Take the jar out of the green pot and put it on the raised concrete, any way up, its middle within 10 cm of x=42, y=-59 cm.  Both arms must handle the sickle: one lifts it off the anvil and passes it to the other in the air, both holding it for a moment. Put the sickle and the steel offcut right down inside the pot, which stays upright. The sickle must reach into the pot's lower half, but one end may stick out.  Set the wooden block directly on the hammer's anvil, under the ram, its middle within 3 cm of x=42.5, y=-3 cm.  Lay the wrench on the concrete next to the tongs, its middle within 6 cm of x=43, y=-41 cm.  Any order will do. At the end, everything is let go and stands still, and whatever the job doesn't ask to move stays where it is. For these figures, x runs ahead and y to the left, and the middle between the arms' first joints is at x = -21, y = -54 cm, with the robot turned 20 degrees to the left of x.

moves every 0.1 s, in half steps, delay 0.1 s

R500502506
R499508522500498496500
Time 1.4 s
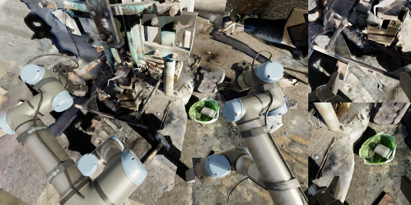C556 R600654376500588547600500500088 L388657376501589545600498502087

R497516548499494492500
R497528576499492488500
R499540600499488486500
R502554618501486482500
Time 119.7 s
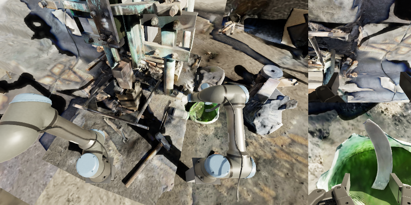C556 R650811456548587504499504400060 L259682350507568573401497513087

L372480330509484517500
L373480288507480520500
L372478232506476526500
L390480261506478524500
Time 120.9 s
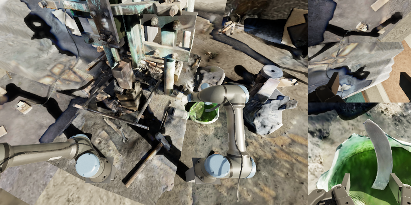C556 R650811456548587504499504400060 L214672246459556572410461479087

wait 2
R490498503
R463486513502500502500
R418468526506500502500
R372444537512500505500
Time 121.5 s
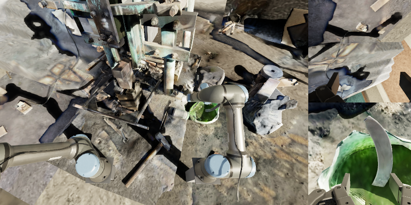C556 R646810457548588504499505400060 L214672246459556572410461479087

R328428540515500507500
R292414534517498509500
R257404525517498511500
R230394504519498513500
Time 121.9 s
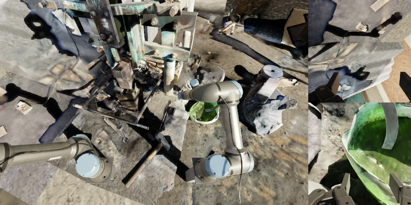C556 R614797463544589512499514401060 L214672246459556572410461479087

R208384482519500517500
R310424479513500511500
R305420459513500513500
R273410429513498515500
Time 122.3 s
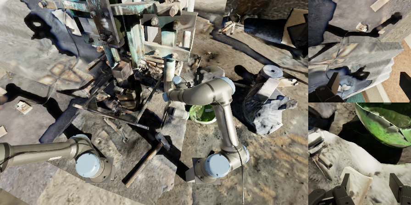C556 R570780461537591522498524403060 L214672246459556572410461479087

R297420438511498513500
R308420417509500515500
R287412380509500519500
R312420392507500516500
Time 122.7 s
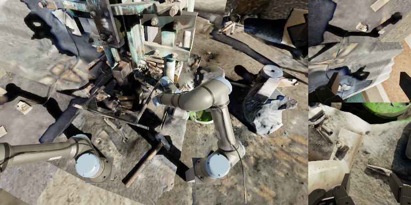C556 R533765447528592528496530405060 L214672246459556572410461479087

R331424377505500516500
R323418344505500520500
R344428360505500518500
R370434354503500516500
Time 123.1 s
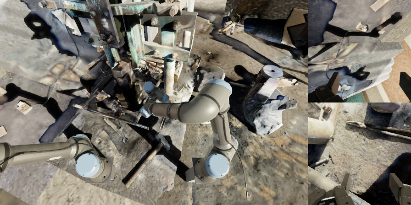C556 R498750421517593532492534406060 L214672246459556572410461479087

R372430322499502518500
R389438343499500516500
R413444348499500516500
R422444327497500516500
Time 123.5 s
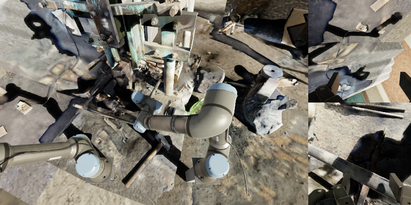C556 R477739394508594532488533406060 L214672246459556572410461479087

R408426268495500520500
R437436286493502519500
R459446306493502515500
R477456331493502513500
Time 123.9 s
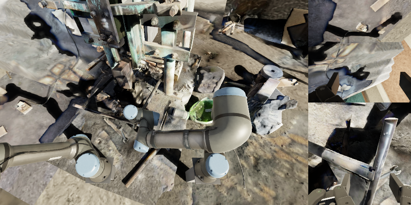C556 R463727357497596529484528405060 L214672246459556572410461479087

R488464358495502510500
R498472386495500508500
R502480416496500506500
R503490450
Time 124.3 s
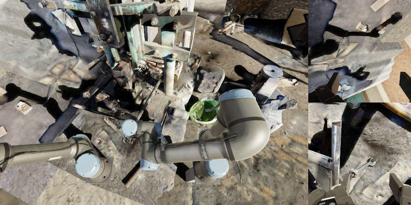C556 R461721332492596526482524405060 L214672246459556572410461479087

R501496478
R500498496
hold
hold
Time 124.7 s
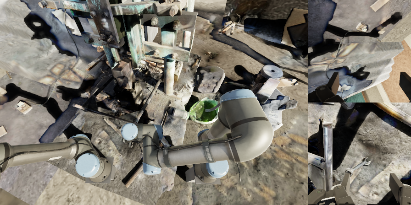C556 R461720327491596525481523405060 L214672246459556572410461479087

hold
R492504503498502502500
R473518510498510504500
R441540522498520506500
R414566536499530508500
R395594549497538512500
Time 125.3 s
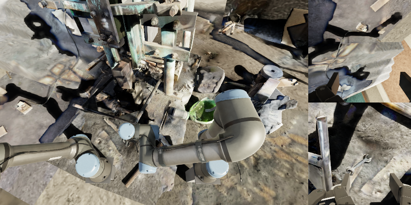C556 R455725330490596525473522406060 L214672246459556572410461479087

R386622562495544514500
R387648572495550516500
R395670581495552516500
R410686586495552516500
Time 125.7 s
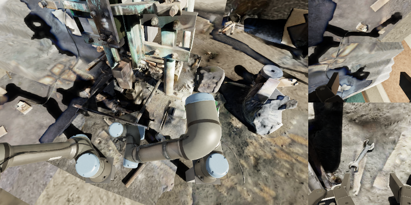C556 R434748341488596526446515417060 L214672246459556572410461479087

R428694589495550514500
R450694584495548514500
R469682576497544514500
R486658563497536512500
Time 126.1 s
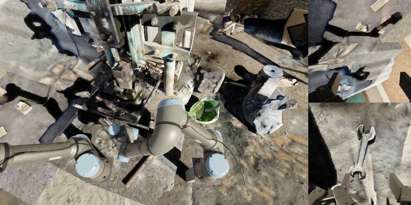C556 R421782357487595527421507439060 L214672246459556572410461479087

R495624548499528508500
R502578528498516504500
R501536512498508502500
R502510504
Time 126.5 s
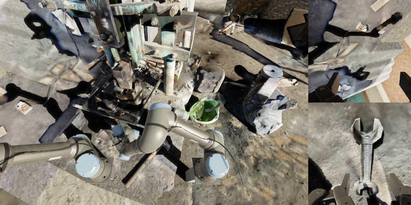C556 R420803365486595528412502452060 L214672246459556572410461479087

hold
hold
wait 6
R498504502
R498506504
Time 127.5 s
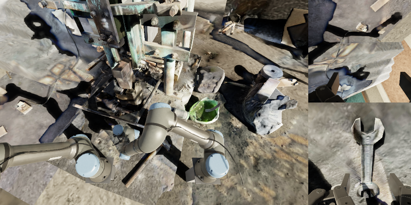C556 R420803365486595528412501453060 L214672246459556572410461479087

R496512506500500500491
R496514506500500500491
R496516506500500500492
R496512504
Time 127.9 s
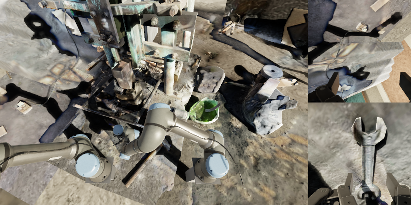C556 R420806366487595528412501453052 L214672246459556572410461479087

R496510504
R496510504
R496510504
R496508502
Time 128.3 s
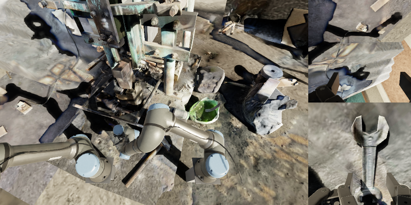C556 R420808367487595528412501453052 L214672246459556572410461479087

R496506502
R496506502502498500495
R496506502502498500495
R498506502500500500495
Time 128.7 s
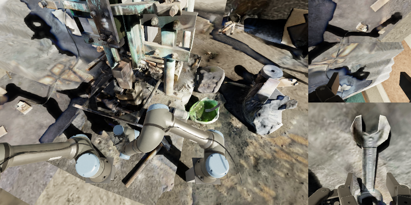C556 R420810367487595528412502452050 L214672246459556572410461479087

R496506500
R496506502
R498502502
R498502502
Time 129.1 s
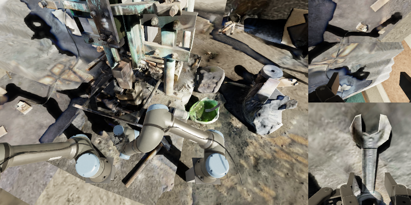C556 R419811367487595528412501453047 L214672246459556572410461479087

R498502500
R498504500
R498504502
R496504502
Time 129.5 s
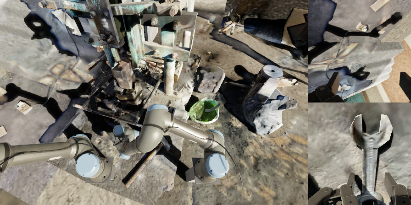C556 R419812368487595528412502453047 L214672246459556572410461479087

R496504502
hold
R498502500
R498502502
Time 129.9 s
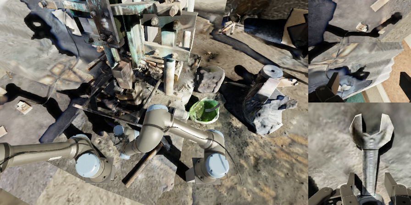C556 R419812368487595528412502453047 L214672246459556572410461479087

R498504502
hold
hold
hold
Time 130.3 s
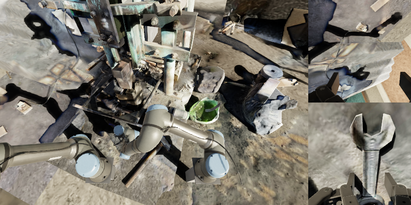C556 R419813368487595528412502453047 L214672246459556572410461479087

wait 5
R498498500
R500498500500500500460
R500498500500500500460
R500500500500500500460
R500498500500500500469
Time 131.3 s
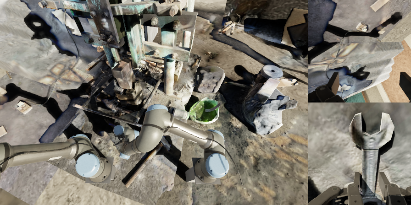C556 R419813368487595528412501453026 L214672246459556572410461479087

R500498500500500500479
R500498500500500500479
R500498500500500500479
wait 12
R500496500
R500490500
R502482496
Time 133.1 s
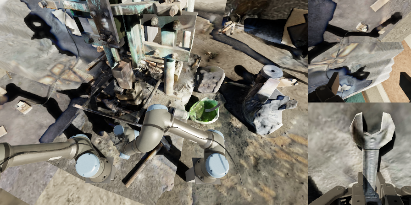C556 R419812368487595528412501453021 L214672246459556572410461479087

R502476494
R503472492
R503470492
R503470492
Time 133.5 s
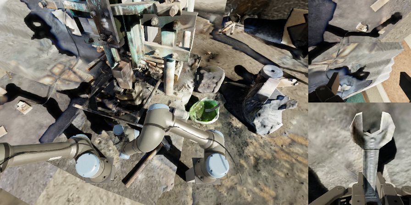C556 R420808367487595528412501453021 L214672246459556572410461479087

R503468492
R501474492
R502480494
R500492496
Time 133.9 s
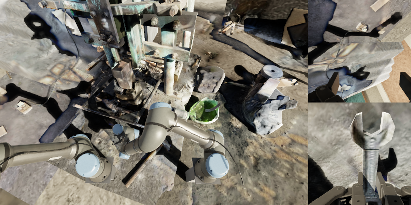C556 R420803366487595527412501453021 L214672246459556572410461479087

hold
hold
hold
R455436489495500518490
R365278463482496557490
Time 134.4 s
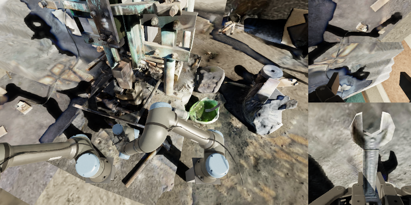C556 R419801365486595527412500453021 L214672246459556572410461479087

R375292466484496553490
R366208451478490566490
R407250456484488555490
R425286465487490547490
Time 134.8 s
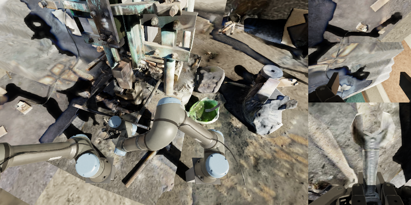C556 R397759358452586515420465451021 L214672246459556572410461479087

R483444493497498512490
hold
hold
hold
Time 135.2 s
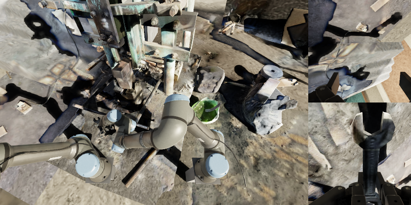C556 R391742355441580511427453451021 L214672246459556572410461479087

R532478556506510502490
R625426690520534505490
R618430674518532505490
R709390750528550504490
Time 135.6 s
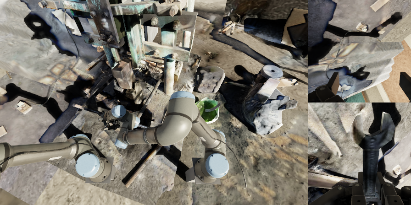C556 R403735373442578523422455456021 L214672246459556572410461479087

R638434649518532501490
R771382744532556502490
R659436626518532501490
R763400677528550500490
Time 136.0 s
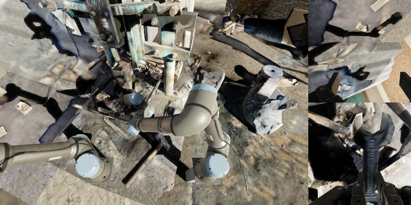C556 R438719409451572549413460472021 L214672246459556572410461479087

R690434605518536499490
R662444587516530499490
R537486518504506500490
hold
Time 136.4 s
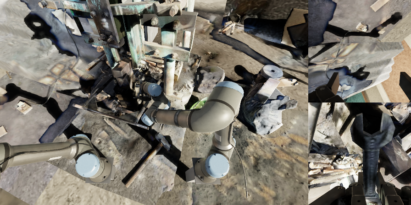C556 R470707428463565566408462487021 L214672246459556572410461479087

hold
hold
R527538520497502492490
R601628565490508477490
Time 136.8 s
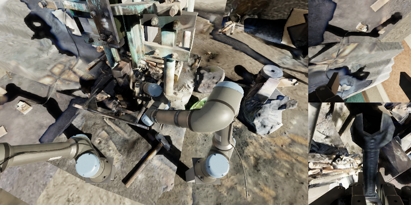C556 R470708428463566566408463486021 L214672246459556572410461479087

R700740605481512459490
R659688575484510469490
R690704559480508467490
R699700539476508470490
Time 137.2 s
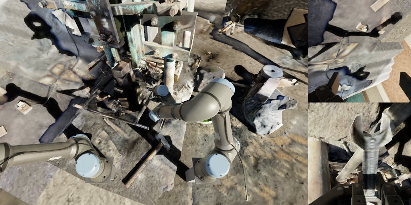C556 R497740443481577561402480495021 L214672246459556572410461479087

R676674530480508475490
R599596505487504487490
R534534500
R528528500
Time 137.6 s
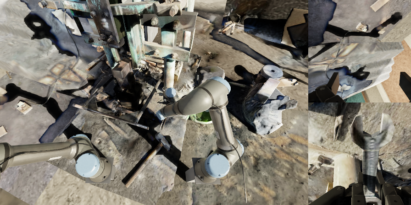C556 R524766447494585553400493500021 L214672246459556572410461479087

hold
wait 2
R490524501496500500490
R472578504488500497490
R452646503478500496490
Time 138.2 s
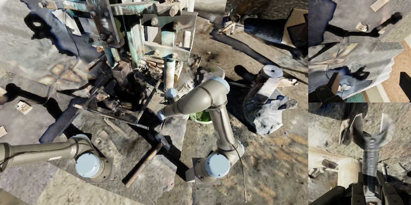C556 R525771447495586551400494500021 L214672246459556572410461479087

R444690496469500492490
R451688487471500492490
R469634486480502493490
R487564491490502497490
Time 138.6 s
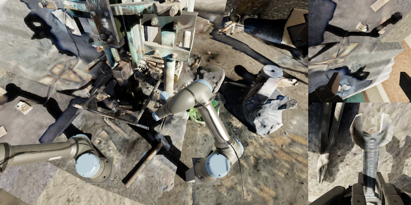C556 R515802446499593536400499501021 L214672246459556572410461479087

R498516496
hold
hold
hold
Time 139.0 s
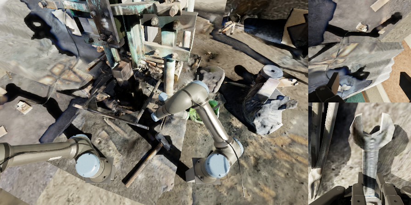C556 R515807445501595533400500501021 L214672246459556572410461479087

R500502500
hold
R500506500
R500506500
R500508500
R500506500
R500506500
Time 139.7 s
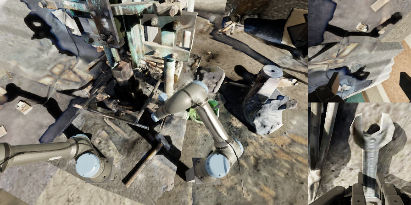C556 R515808445501595533400500502021 L214672246459556572410461479087

R500506502
R500506502
R500506500
R500506500
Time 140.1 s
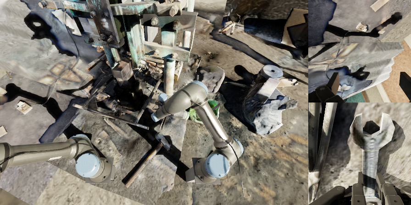C556 R515809445500595533400500502021 L214672246459556572410461479087

R500506500
R500506500
R500504500
R500506502
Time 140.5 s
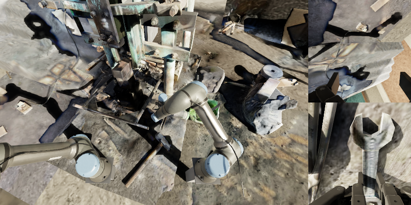C556 R515810445501595533400500502021 L214672246459556572410461479087

R500504502
hold
hold
hold
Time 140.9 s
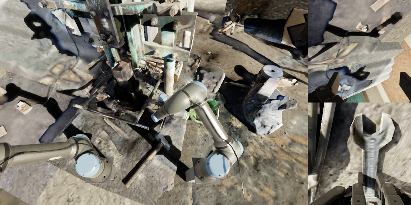C556 R515810445501595533400500502021 L214672246459556572410461479087

hold
R500500500500500500524
R500500500500500500524
R500500500500500500524
R500500500500500500517
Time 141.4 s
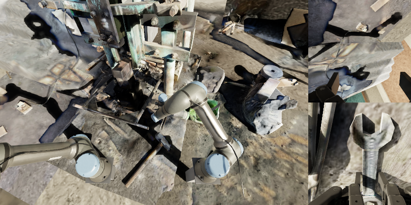C556 R515810445500594533400500502035 L214672246459556572410461479087

R500494500500500500505
R500488500
R500482500
R500480500
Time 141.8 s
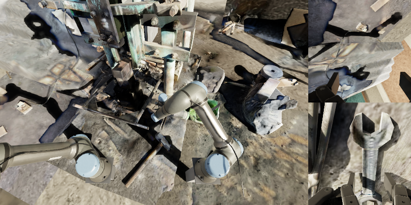C556 R515809445500595533400500502046 L214672246459556572410461479087

R500488500
R500494500
hold
hold
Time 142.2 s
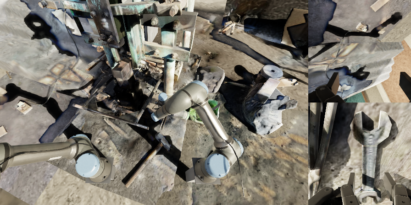C556 R515808446500594533400500502046 L214672246459556572410461479087

R537458546502508502500
R615382625506524506500
R653348654511532507500
R603400595506520504500
R532470526502506502500
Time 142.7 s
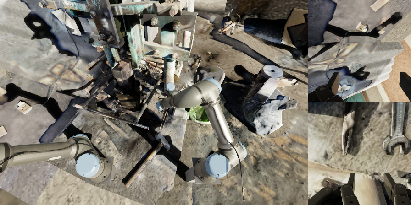C556 R533790464502593536401497515046 L214672246459556572410461479087

hold
hold
hold
hold
